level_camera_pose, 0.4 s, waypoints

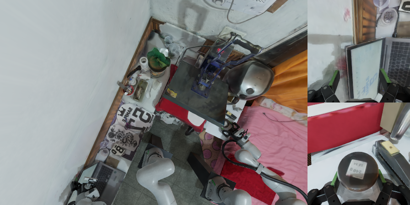R 617 1311 -137, -55 45 70, 79 2 61, 83. L -499 1071 -503, -43 86 27, 79 51 -34, 91. Camera 1319, 0 100 4, 100 0 0
R654828216445545570579502561083 L375768124457586527579551466091

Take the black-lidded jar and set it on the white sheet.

R656831216447547570580501560043 L373767121455587522578550462091
